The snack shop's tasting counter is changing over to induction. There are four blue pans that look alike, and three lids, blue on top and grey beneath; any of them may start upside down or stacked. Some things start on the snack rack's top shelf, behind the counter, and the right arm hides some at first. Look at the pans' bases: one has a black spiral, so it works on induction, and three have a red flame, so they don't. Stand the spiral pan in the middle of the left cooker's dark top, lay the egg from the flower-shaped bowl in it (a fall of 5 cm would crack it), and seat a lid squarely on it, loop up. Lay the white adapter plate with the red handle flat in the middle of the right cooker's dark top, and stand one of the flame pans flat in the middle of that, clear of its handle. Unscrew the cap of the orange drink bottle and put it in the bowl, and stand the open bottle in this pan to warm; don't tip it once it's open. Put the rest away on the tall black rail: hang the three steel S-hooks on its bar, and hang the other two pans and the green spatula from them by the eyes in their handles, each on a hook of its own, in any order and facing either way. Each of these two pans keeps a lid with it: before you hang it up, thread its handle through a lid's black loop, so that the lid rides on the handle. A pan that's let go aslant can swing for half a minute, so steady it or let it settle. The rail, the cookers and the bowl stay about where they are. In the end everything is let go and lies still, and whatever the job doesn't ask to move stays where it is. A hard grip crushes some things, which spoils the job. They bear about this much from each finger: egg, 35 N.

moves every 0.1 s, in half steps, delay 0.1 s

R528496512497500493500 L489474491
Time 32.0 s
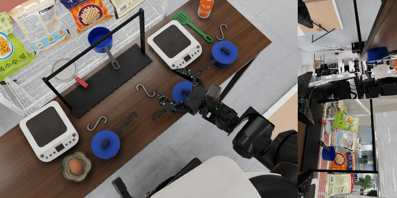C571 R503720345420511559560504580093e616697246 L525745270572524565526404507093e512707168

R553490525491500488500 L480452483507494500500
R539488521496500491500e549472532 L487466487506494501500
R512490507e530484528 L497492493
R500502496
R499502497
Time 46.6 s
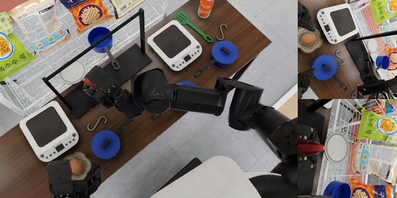C571 R442736346438560551563499578016e565695309 L446714276491576564599501512084e430674163

R538480488 L523514535498510499500
R554478484 L529520548497512501500
R565476481 L540524557497516501500
R541482487 L527514537500510500500e491500541
R541482487 L525516536498510499500e489492538
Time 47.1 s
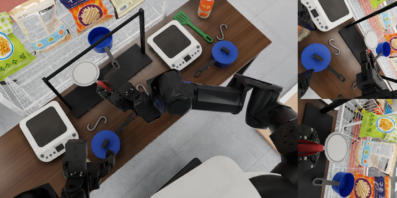C571 R455731342438560551563500578016e578695310 L454719287498577563600501501085e431682178

R555478482 L530524544496514502500
R567476482 L540526554497516501500
R542482485 L527516537498510499500
R543482491 L525516536497510501500e494488541
R558480489 L532522547497512501500e493486554
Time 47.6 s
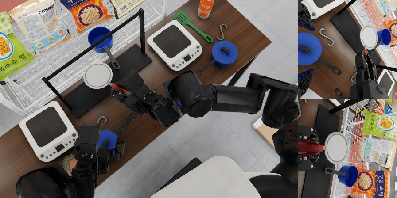C571 R467727338438560550563500578016e590694310 L461724298505579561600501491085e431683190

R569478490e572484490 L538524553497516501500
R543484491e547490488 L525516536499510502500
R544486496 L523516535499510502500
R560486497 L533524546497514501500e500484554
R571484499 L540524554496514502500e503478565
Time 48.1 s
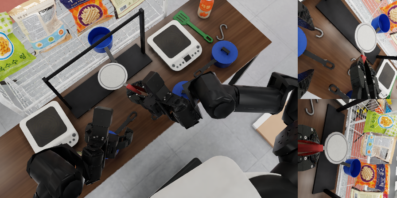C571 R482724337438560550563500578016e604689308 L469730309511580559598501480085e431682202

R544488496 L520516536496510502500
R546492502501500503490 L525516536497510501500
R560492506 L528522547499512502500
R572492508 L542524554497516501500
R545492504 L523516535497510501500
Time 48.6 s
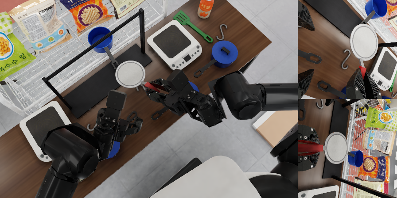C571 R497722338438559551563500577016e621676308 L477736320517581556595501469085e433678215

R543498510 L523516535499510502500
R557498518 L529524545497512501500
R569500525 L541526553497514501500
R544502512e527434498 L522516537498510503500
R540506515e534486462 L522518534496510502500
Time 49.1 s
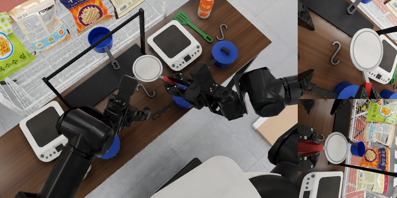C571 R511721342438559551563500577016e633654309 L485741331523582552591500459085e439675228

R551506531 L529522548497512501500
R562508544 L538524553499514502500
R541504532 L522516534498510503500
R533506539 L504506512
R534512548 L496500502
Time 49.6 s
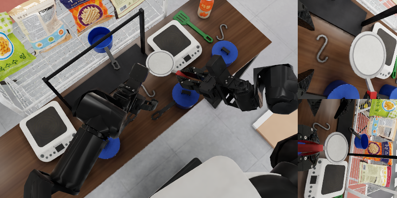C571 R522723349437559550563501578016e641654297 L492745340527584548587500451085e445671238

R546518563502502501490
R529510541
R520512545
R515514556
R519518565
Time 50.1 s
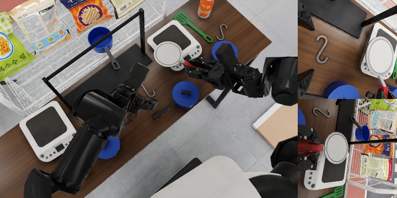C571 R529727361437559550563501578016e642654294 L492745340527584548587500451085e445671238

R512512547
R508510537 Le493488503
R505510534 Le493488503
R507510535 L495502501
R505508526
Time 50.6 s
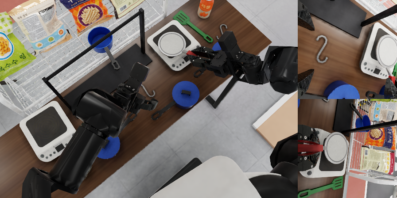C571 R533731372437559551563501578016e640654299 L492745340526584548587501451085e444670239

R503504523
R501502517
R500500516
R499502513
R499502513
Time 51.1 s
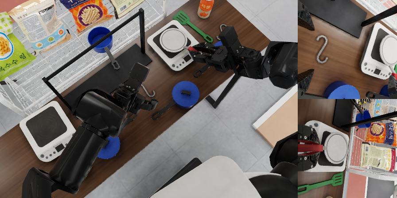C571 R534733377437559551563500578016e639653301 L492746340527584548587500451085e444670239

R499502513e496506502
R498500511e497506501
R500498504
hold
hold
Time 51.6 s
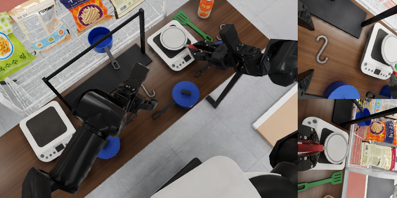C571 R535733379437559551563500578016e638654302 L492746340526584548587500451085e444670239

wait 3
R496508502503498502490
R493518503
R499524502
R497516505503500499490
R497514505
R499516502
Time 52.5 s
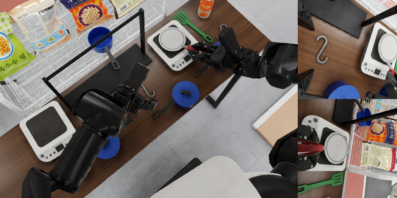C571 R534737380436557552562500578016e636655304 L492746340526584548587500451085e444670239

R501516503
R501512503
R501506503
hold
R501500503502500501517
